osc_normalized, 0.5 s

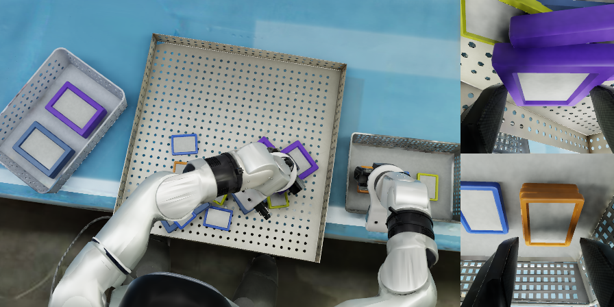R 342 -266 37, 32 4 -95, -16 99 -1, 50. L 307 -99 35, 27 -21 -94, 64 77 1, 65. Camera 135 -35 966, 19 5 -98, 25 -97 0

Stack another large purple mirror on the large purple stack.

[-0.001, 0.000, 0.204, 0.000, 0.000, 0.000, -0.19, 0.011, -0.017, 0.173, 0.001, 0.002, 0.001, -0.20]
